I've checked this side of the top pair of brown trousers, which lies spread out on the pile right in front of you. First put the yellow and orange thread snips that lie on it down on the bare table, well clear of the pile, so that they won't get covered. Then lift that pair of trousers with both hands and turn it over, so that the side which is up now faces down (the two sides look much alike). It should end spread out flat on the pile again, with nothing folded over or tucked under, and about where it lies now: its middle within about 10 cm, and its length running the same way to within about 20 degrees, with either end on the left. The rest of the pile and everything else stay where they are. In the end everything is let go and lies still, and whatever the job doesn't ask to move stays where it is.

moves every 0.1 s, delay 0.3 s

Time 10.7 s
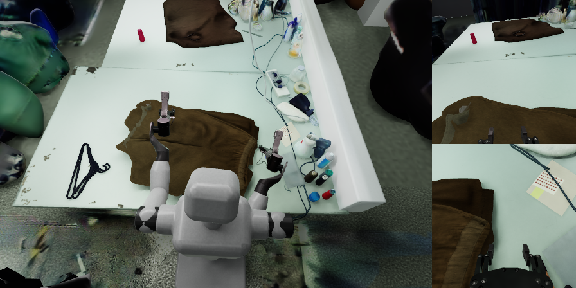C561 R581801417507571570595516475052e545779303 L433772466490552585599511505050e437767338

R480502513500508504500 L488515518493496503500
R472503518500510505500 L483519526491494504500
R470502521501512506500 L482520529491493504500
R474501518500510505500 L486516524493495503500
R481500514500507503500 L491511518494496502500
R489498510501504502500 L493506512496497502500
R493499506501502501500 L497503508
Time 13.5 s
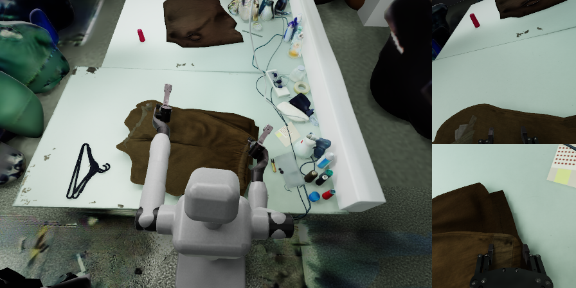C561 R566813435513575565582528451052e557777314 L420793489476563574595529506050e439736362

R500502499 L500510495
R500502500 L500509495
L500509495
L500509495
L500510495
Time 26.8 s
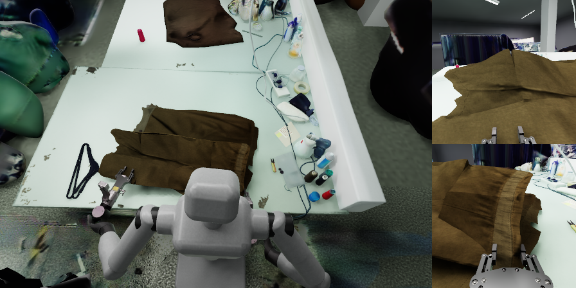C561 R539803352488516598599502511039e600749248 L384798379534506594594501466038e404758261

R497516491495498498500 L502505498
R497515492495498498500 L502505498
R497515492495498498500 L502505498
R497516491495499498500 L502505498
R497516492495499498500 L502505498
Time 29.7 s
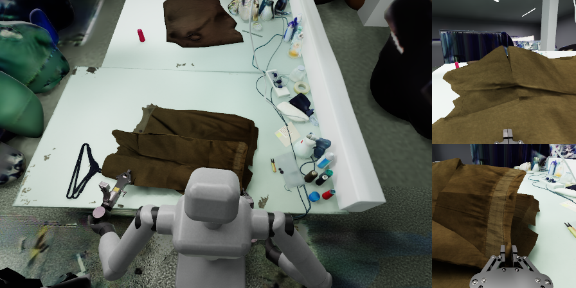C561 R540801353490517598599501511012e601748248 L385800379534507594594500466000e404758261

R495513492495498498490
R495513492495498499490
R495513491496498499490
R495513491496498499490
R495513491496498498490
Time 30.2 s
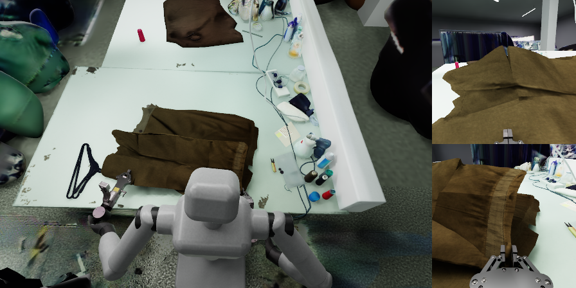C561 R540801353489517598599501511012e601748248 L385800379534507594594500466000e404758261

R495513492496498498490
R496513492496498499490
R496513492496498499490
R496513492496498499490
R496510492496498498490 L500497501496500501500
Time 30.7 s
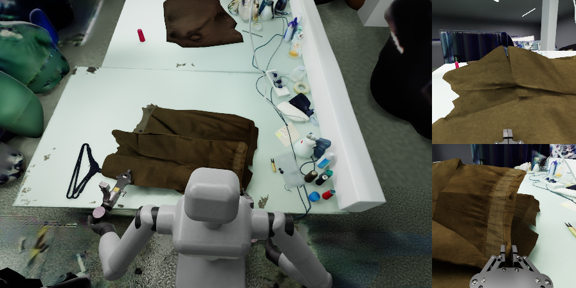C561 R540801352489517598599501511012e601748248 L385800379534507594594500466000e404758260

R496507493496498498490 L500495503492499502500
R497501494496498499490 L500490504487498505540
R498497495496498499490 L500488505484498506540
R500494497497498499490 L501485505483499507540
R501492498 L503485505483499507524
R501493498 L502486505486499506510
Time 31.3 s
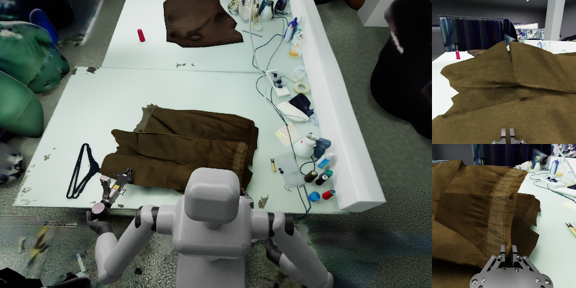C561 R539800352488518598599501512012e602747248 L385798380531522593595498468016e402753257

R501494498 L502487504488499505500
R501496499 L500489504491499504500
R501497499 L500489505494499503500
L500493503497500502500
R499501498 L500494503498500501500
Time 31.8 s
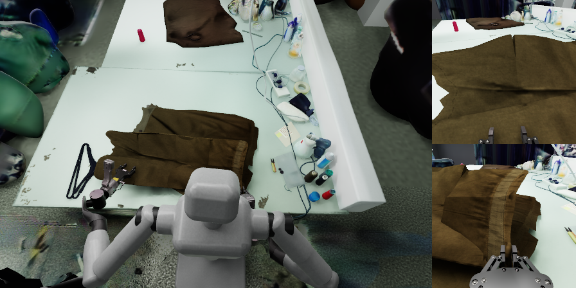C561 R540794352487520597599501513011e606743248 L386794382525549584596499471049e395743254

R499502498 L498496501
R499502498 L499496502
R499503497 L499497501
R499503497 L499497501
R500503498 L499497501
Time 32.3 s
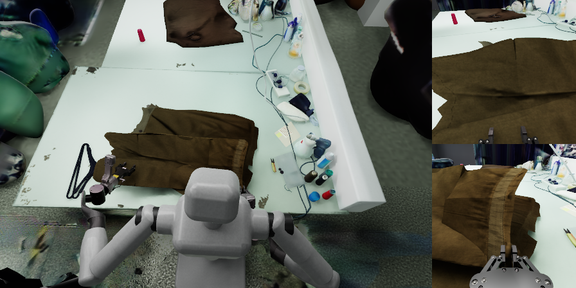C561 R540793353487520597599500513011e606743248 L386792383524554581596499472049e393740255

R500502499 L499498501
R500502499
hold
hold
hold
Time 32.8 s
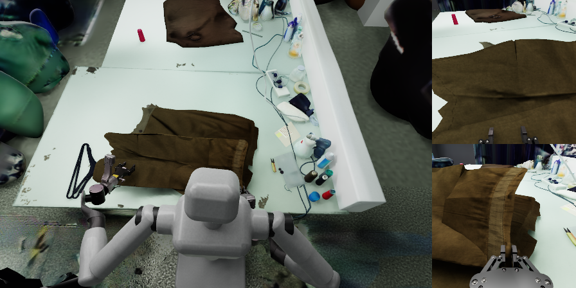C561 R540793352487520597599501513011e606742248 L386791383524554581596499472049e393740255

hold
hold
hold
hold
hold
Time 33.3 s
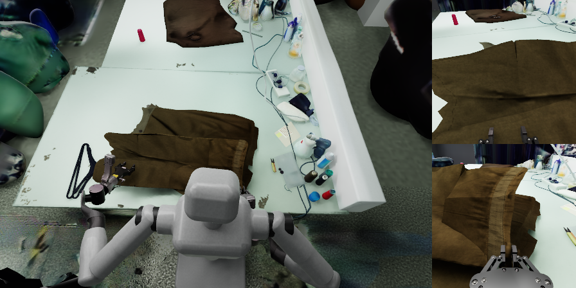C561 R540794352487520597599500513011e606742248 L385791383524554581596499472049e393740255

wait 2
L500497504504496498500
L500494508508493495500
L502490513513489491500
L502488516516486489500
L503487516516485488500
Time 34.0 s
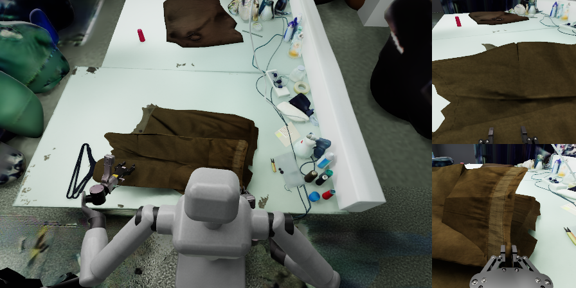C561 R540794352487521597599500513011e606742248 L385790384522551583597499476049e395742255

L503487517516485488500
L504486517517486488500
L504487517517486488500
L503491517515487490500
L503494517512489491500
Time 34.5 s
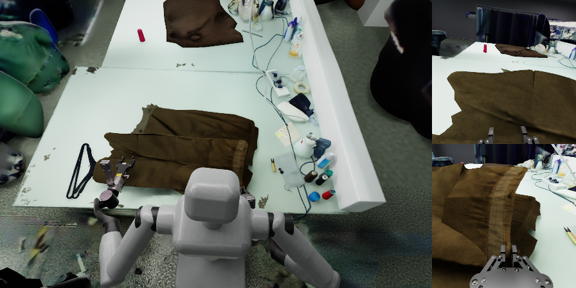C561 R540794352487521597599500513011e606742248 L385784392505524597599485498049e407755254

L504500517508492493500
L504503517506495496500e515518518
L503504514504497497500
L502503511503498498500
L502502507
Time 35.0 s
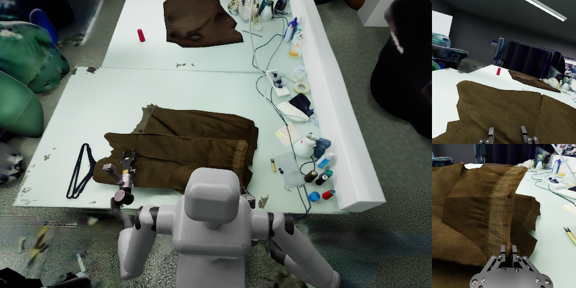C561 R540794352487521597599500513011e606742248 L386780400488503599595470512049e419767259

L502502504
L501502502
L501502501
hold
hold
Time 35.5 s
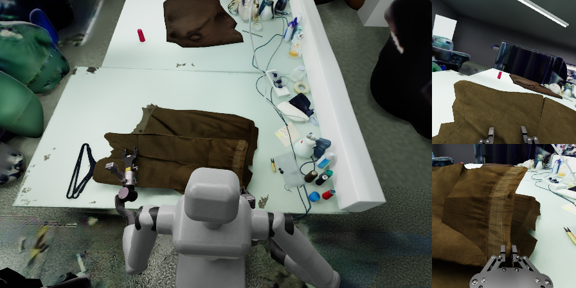C561 R540794352487521597599500513011e606742248 L386781403486500599594468513049e422770264

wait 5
L500501503
L500503505
L501503506
L501503505
L500502505
L500502503
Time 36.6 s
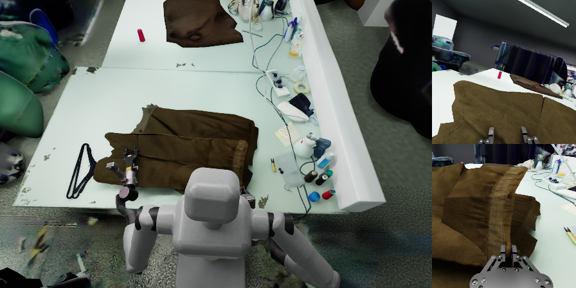C561 R540794352487521597599500513011e606742248 L386783405486500599594467514049e422771265

hold
hold
hold
L500500500500500500460
L500500500500500500460
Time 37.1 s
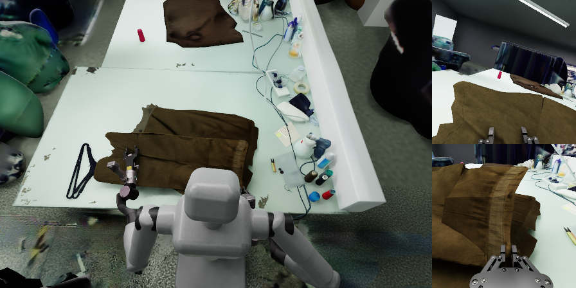C561 R540794352487521597599500513011e606742248 L386783406486500599594467513049e422771266

L500500500500500500462
L500500500500500499481
L500500500500500499495
hold
hold
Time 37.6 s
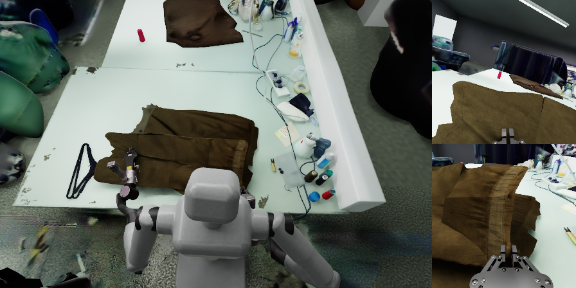C561 R540794352487521597599500513011e606742248 L387783406486500599594467513002e422771266

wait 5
L505494492494501503500
L511489484489501505500
L525492473484502508540
L536501467480503510540
L544510464479503510540
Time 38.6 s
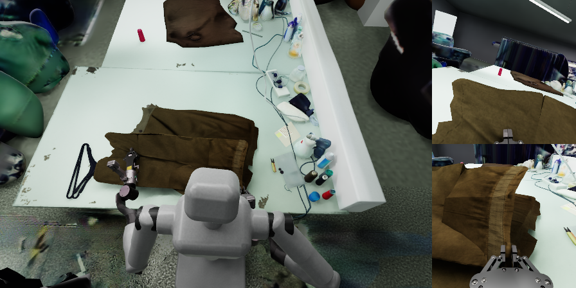C561 R540794352487521597599500513011e606742248 L388783404486506599594469515000e421770263

L547517464480503509522
L549521464480504508509
L549521465479504508500
L537519476486502505500
L527517487493502503500
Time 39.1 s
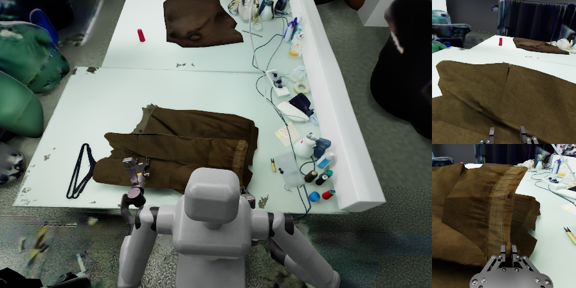C561 R540794352487521597599500513011e606742248 L406787388486538592598491519047e420760249

L518518495497501501500
L513517499
L507515501
L505515499
L504512498
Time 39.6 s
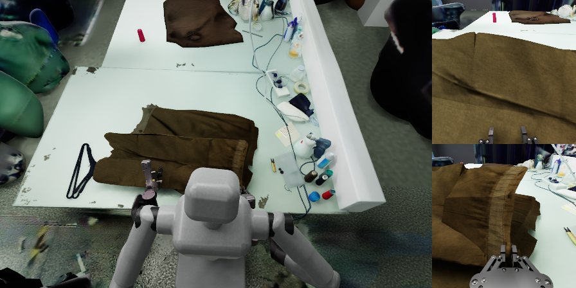C561 R540794352487521597599500513011e606742248 L420796380485551585598501517049e417755246

L504510497
L503509497
L503509497
L503508497
L502508497
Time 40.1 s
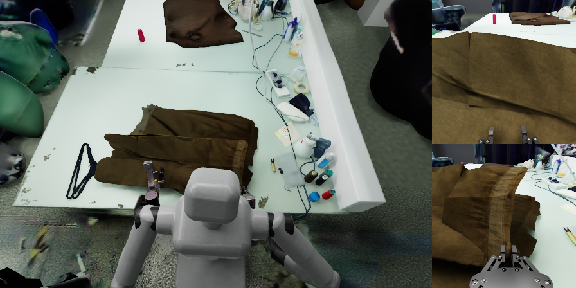C561 R540794352487521597599500513011e606742248 L421798381484550585598501518049e417756247

L502508496
L502508496
L502508496
L502508496
L502508496
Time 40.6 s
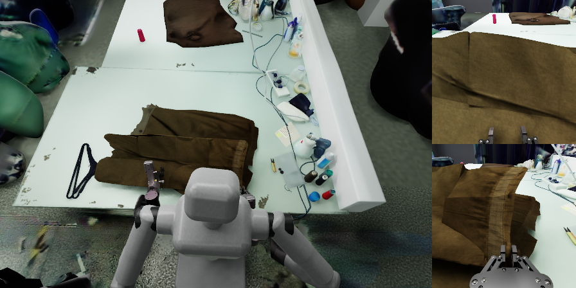C561 R540794352487521597599500513011e606742248 L421798381484550585598501518049e417756247

L502508496
L502508496
L502508496
L502508496
L502507496497501499460
L502505496497501499460
L499505496498500500463
L497505497499499501482
L498505497
L499504498
L499504498
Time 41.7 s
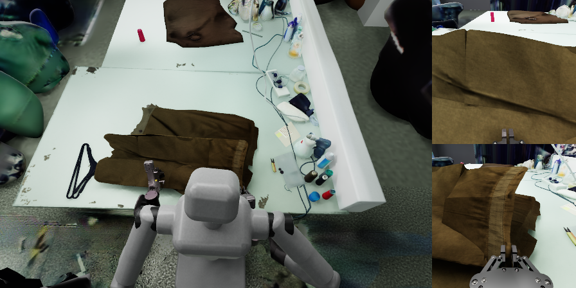C561 R540794352487521597599500513011e606742248 L422799381486551585599500517002e417756247

L499504498
L499504498
L500503498
L500502499
L500502499
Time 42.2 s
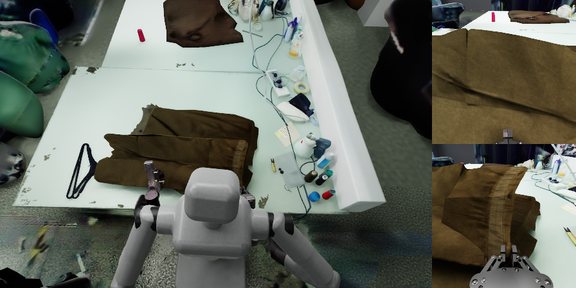C561 R540794352487521597599500513011e606742248 L422799381485551585599500517000e417756247

hold
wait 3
L491490499
L481480499
L462468501500500501540
L450459503502501501540
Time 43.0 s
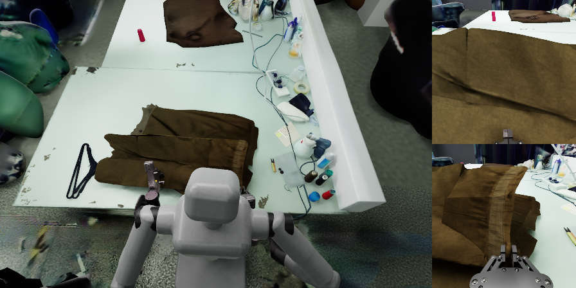C561 R540794352487521597599500513011e606742248 L421799380485552584599500517000e417755247

L438465503502501504540
L436476502501501505529
L433485501500500505516
L433487502500501504508
L434488502500501504500
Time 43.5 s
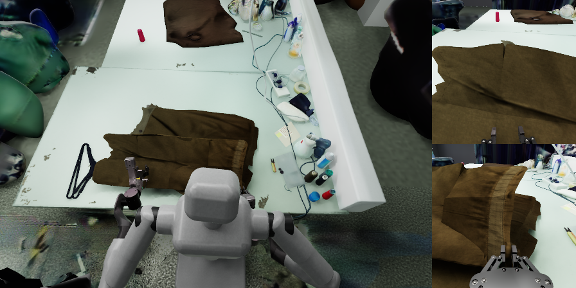C561 R540794352487521597599500513011e606742248 L400789379487554583599499515044e409747245

L433488502501501504500
L435488502501501504500e483495513
L434488502500501504500e481496516
L442487504501501503500
L450487505502501503500
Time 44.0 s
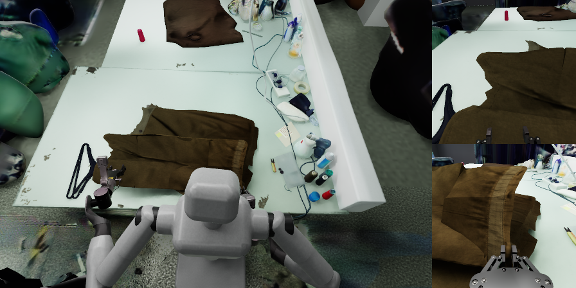C561 R540794352487521597599500513011e606742248 L368786378487555582599504513056e400741248

L464489505501501503500
L473490505
L485491506502502502500
L491492505
L497492506
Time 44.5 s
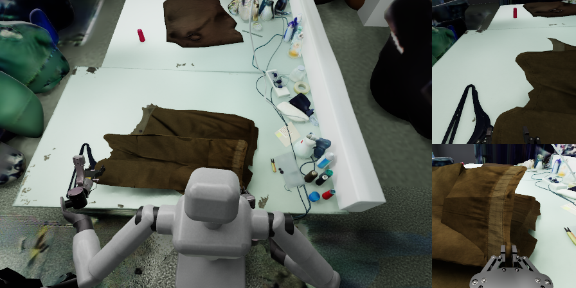C561 R540794352487521597599500513011e606742248 L342785377485557581599508512056e392738255

L500491506
L502491506
L502492506
L502493506
L502493506
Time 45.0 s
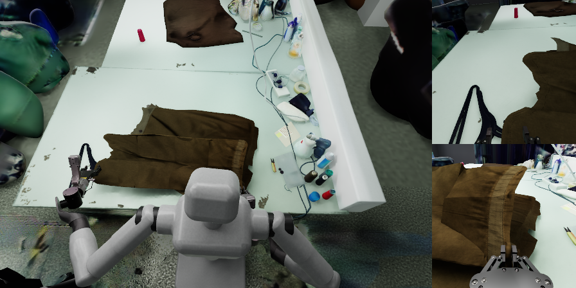C561 R540794352487521597599500513011e606742248 L339784377486557581599508512056e390737256

L502494504
L502496503
L501498502
hold
hold
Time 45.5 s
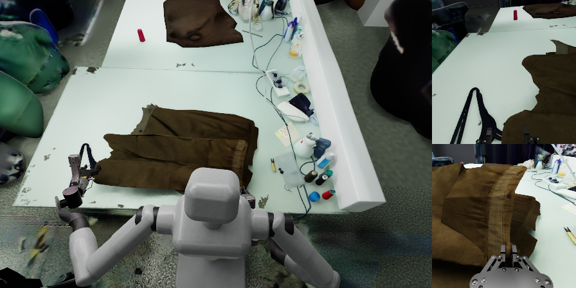C561 R540794352487521597599500513011e606742248 L340783378486555582599509511056e390737257

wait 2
L498509503
L496519507
L495528507
L495531507
L497528504
L498523501
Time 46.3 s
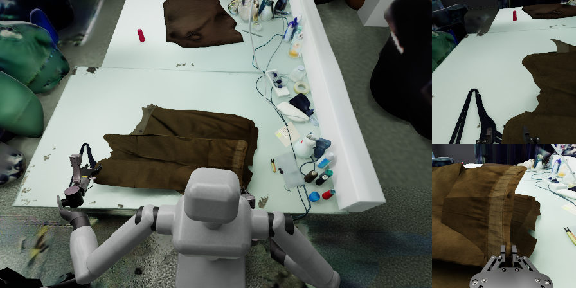C561 R540794352487521597599500513011e606742248 L339787380486554583599509511056e389738259

L499517499
L499513499
L499508499
L499505499
L499503499
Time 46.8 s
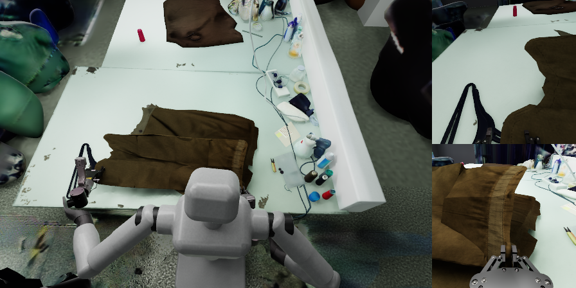C561 R540794352487521597599500513011e606742248 L338798382486555583599509511056e389741262

L499502499
L499502499
L499502499
hold
hold
hold
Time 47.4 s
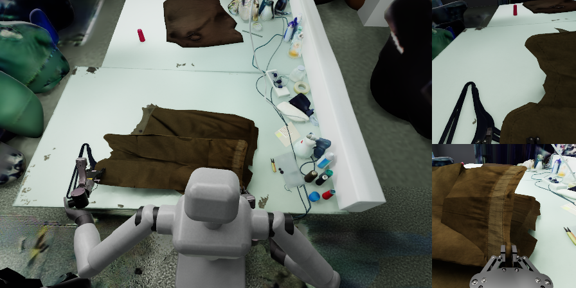C561 R540794352487521597599500513011e606742248 L338799382486555582599509511056e389741263

L500504500500496494500
L500508500500492489500
L500511500500490486500
L501511500500490486500
L501511501501491486500
L501510501501491486500
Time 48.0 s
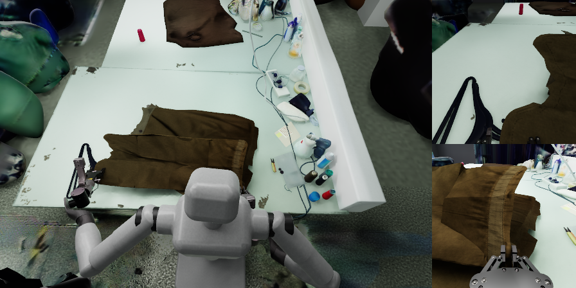C561 R540794352487521597599500513011e606742248 L338802382486557581598497520056e390744264

L501509500500492489500
L501506500500494492500
L501504500500497495500
L501502500500499497500
hold
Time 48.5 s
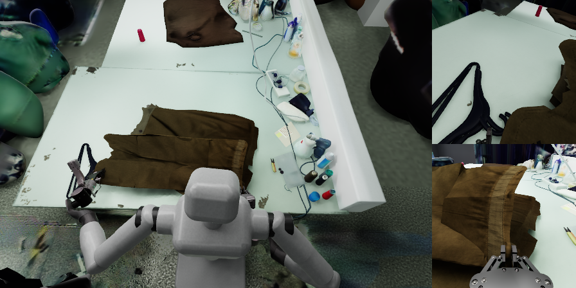C561 R540794352487521597599500513011e606742248 L338806382486559579592478533056e391748266

hold
hold
hold
L501502500500500499460
L500504500500500500460
L499503500500499500460
